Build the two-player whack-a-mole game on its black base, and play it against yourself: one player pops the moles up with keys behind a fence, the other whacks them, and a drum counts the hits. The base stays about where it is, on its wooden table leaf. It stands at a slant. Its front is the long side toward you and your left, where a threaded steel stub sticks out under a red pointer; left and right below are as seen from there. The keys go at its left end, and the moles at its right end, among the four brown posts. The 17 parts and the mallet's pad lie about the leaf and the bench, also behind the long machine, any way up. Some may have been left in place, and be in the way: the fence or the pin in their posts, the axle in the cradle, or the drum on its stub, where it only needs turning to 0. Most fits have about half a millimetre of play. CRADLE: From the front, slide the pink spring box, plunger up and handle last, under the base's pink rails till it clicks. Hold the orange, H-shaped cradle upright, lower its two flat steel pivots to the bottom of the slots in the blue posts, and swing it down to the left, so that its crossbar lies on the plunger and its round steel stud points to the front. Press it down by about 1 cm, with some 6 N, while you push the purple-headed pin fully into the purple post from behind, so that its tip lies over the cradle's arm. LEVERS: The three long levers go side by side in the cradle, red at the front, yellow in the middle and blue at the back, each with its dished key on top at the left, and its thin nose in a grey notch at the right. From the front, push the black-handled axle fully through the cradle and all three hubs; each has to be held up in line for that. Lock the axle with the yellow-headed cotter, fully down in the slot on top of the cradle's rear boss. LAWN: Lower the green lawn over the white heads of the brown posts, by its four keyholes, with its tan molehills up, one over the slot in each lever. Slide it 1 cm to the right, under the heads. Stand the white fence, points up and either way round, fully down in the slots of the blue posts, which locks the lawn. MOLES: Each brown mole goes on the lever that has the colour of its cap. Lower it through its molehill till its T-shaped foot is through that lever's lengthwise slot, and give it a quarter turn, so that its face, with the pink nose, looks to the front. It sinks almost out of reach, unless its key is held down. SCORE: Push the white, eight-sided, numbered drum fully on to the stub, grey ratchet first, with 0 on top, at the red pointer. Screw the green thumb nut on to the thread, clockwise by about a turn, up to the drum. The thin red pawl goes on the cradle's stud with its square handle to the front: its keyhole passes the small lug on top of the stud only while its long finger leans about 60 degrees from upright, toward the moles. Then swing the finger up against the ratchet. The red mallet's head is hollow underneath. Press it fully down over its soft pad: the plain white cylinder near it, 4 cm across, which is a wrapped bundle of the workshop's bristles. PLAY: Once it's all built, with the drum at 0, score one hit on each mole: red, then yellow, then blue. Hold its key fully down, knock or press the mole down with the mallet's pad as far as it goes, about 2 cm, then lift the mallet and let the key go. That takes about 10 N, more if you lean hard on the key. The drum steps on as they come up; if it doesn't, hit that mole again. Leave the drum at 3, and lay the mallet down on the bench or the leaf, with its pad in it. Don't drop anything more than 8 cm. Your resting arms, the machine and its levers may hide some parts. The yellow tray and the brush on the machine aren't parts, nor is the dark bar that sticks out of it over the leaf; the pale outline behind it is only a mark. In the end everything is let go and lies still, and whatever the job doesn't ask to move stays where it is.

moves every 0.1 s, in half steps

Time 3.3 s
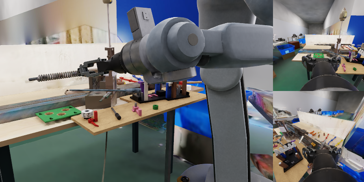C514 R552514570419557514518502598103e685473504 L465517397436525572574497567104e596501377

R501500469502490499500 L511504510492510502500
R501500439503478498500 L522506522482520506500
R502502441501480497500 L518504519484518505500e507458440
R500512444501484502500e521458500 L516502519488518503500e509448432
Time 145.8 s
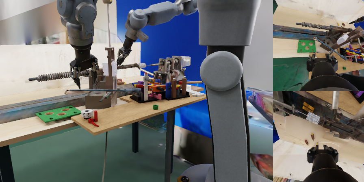C514 R472537572462585535446511416027e575448588 L447539444490587548577476559057e495403369

R467546551500520500500 L424528500476502502500
R477528539500514500500 L449518500485502502500
R475530536498512501500 L449524500485498502500
R465538539498514504500 L444536500479496500500
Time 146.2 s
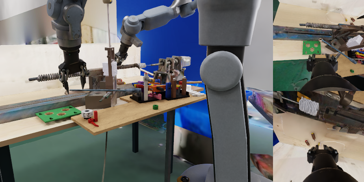C514 R467545579465585538438509422027e570452585 L436545445489592536577485562057e487404381

R463548544498518501500 L432536510477498504500
R476530535498514501500 L451524503486498504500
R475526529497512502500 L460524503487496501500
R473530530495512503500 L457528502485494502500
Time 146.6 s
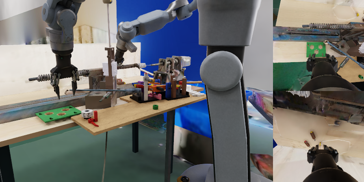C514 R461552585467586539432507427027e565456581 L427550446488596525576493565057e481408393

R476532526497510502500e482528478 L456526512486498504500
R480526525499510503500e487524482 L463522503488496503500
R486518515497506502500 L473514502491496501500
R488514512497504502500 L479512503494498501500e492506542
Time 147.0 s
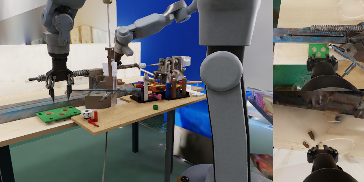C514 R458557588468586539429505430027e562460578 L421554448486597518575498567057e478411402

R490512515498506501500 L480512502e492504542
R491512508 L483512498494498501500
R491508508 L484510496494496501500
R492508510498504501500 L487508501
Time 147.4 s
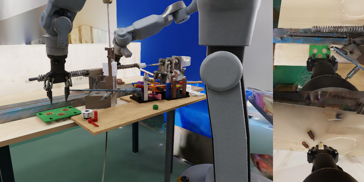C514 R456559589468586540427504432027e561461576 L418557449485598515574501567057e477412409

R493510508 L487508501496500500500
R491510505497504502500 L487508501e498504536
R493506504 L490504503e499498533
R498502504 L492502493
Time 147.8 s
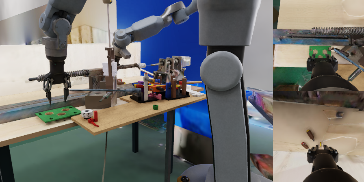C514 R455561590468586539426503433027e560462575 L417558450486598514574501567057e477413414

L495500491
L496500498
L496500498
L498500497
hold
hold
L498500497
L498500497
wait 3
R494514506502498499500
R490526511
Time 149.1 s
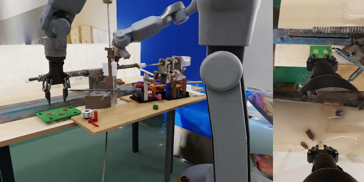C514 R454563590468586538426502433027e559462574 L417558449486598513574502567057e476413414

R494530513502496499500
R497526515
R498518513
R498514508
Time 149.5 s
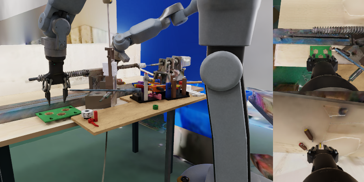C514 R452567592467586538427502432027e557464571 L417558449486598513574502567057e476413414

R498514508
R499516510
R498514508
R498514508
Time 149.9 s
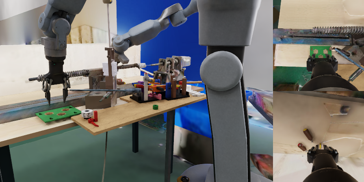C514 R451569593467586538427502432027e555465569 L417558449486598513574502567057e476413414

R501508506502498499473
R503504505502498499473
R502502503502500499482
R505502504502500499493
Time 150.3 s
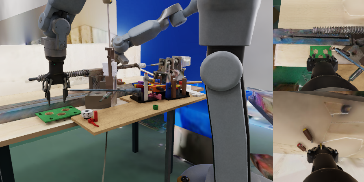C514 R451570593467586538427503431008e555465569 L417558449485598513574502567057e476413414

R504502502502500499493
R504502502502500499494
R505502504
R504502502
R504502502
R504502502
R504502502
R504502502
R504502502
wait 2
R503478501
R500456500
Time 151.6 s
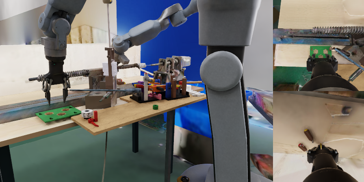C514 R452569594468586539427504431007e556464570 L417558449485598513574502567057e476413414

R502428492492504502494
R507412480484510505494
R516400468478516506494
R519394454476518507494
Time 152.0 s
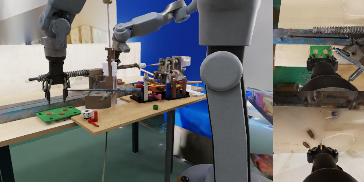C514 R456555590471590533422498437007e561459577 L417558449485598513574502567057e476413414

R523398447475520508494
R524406446472522507494
R528418449469522506494e545500525
R527424452470522508494e545504522
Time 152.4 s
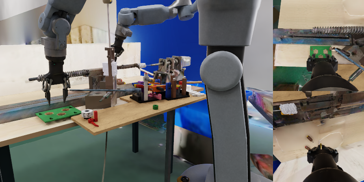C514 R463536578472594518412482455007e571456584 L417558449485598513574502567057e476413414

R534438450472522507494
R535444449471522505494
R533446449471522505494
R533450453472522507494
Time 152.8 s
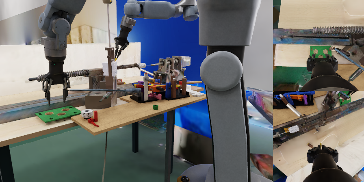C514 R470527568471596504407473473007e578457587 L417558449485598513574502567057e476413414

R534458450472522507494
R535462452473524504494
R535464449473522504494e546494515
R535466452472522507494e550494515
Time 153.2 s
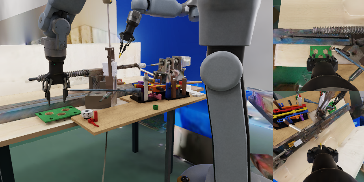C514 R478519555467594488406467499007e589457591 L417558449485598513574502567057e476413414

R535472457474522506494
R536476451473522504494
R534478450472524507494
R535482452472524507494
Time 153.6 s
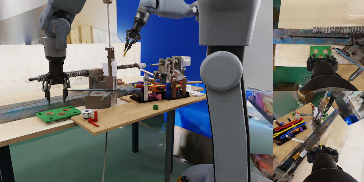C514 R485515545461589475409466523007e600459592 L417558449485598513574502567057e476413414

R536486451471522505494
R536488454473522504494
R537494456474522506494
R537496453474522506494
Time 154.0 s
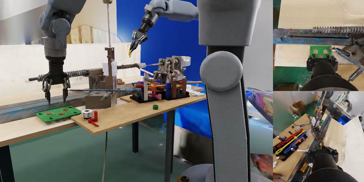C514 R492513534453581465415470544007e613463591 L417558449485598513574502567057e476413414

R539502452473524504494
R536504451471524505494
R539512452471522505494
R538518455473524504494
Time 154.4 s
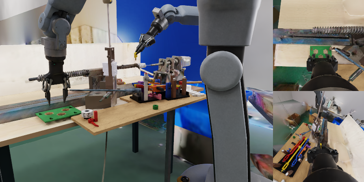C514 R499515524444571457426479564007e626466588 L417558449485598513574502567057e476413414

R538524455473524504494
R539530452473522504494
R538540457474522503494
R536546458474520503494
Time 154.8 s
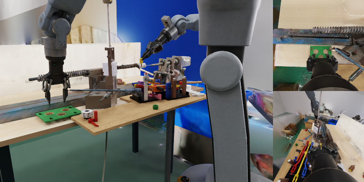C514 R504520515435561455436489576007e637468584 L417558449485598513574502567057e476413414

R524534474482514501494
R518534483487512501494
R509530483488512503494
R513538483488510500494
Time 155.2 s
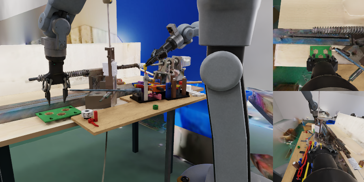C514 R509527510430555454444499583007e644470580 L417558449485598513574502567057e476413414

R508530490491508501494
R506524494494506501494
R503518498497506502494
R502516499
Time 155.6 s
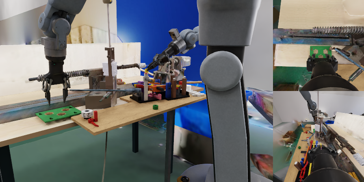C514 R511532508428552454447502585007e645472578 L417558449485598513574502567057e476413414

R500516500497504499494
R498514501
R498512501497504502494
R500512500
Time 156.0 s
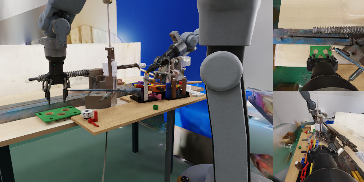C514 R511534507427551454449504586007e646474576 L417558449485598513574502567057e476413414

R501514502
R498506504
R496500505
R496498505
R496498505
